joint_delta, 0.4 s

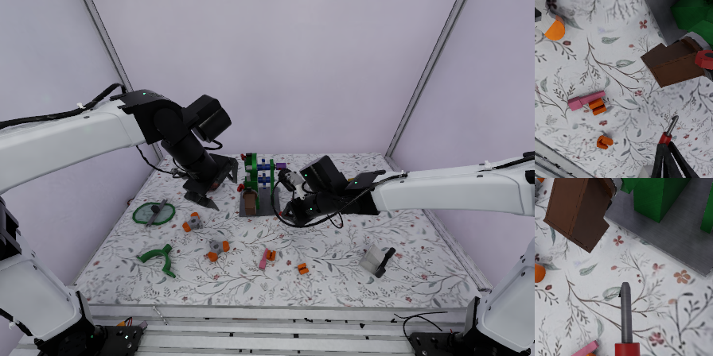R joints 49 100 65 -12 -7 15, 290 -37 127, 32 59 -74, 65 -71 -28, 12. L joints -45 99 99 -71 4 -106, 269 122 238, 17 -28 -95, 86 -44 28, 82. Camera -74 2 598, 74 3 -67, 2 -100 -2

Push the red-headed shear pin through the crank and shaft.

R523517620430668707488
